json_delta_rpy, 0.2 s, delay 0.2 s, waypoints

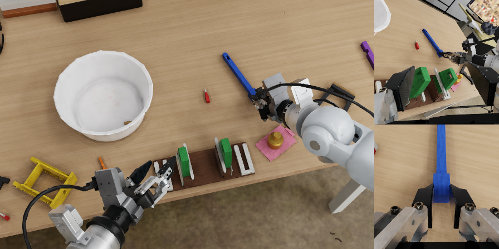R 703 -225 18, 72 19 -67, 25 -97 0, 18. L 515 48 192, 69 -64 -34, -32 -69 65, 66. Camera 181 80 1010, 44 -11 -89, -24 -97 0

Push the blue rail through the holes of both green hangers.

{"right": {"position": {"x": -1.7, "y": 0.1, "z": 11.8}, "rotation": {"roll": 0.1, "pitch": 0.2, "yaw": 0.3}, "grip": 0.00}, "left": {"position": {"x": -0.4, "y": -3.0, "z": -1.1}, "rotation": {"roll": 1.9, "pitch": -0.8, "yaw": -2.9}, "grip": 0.69}}
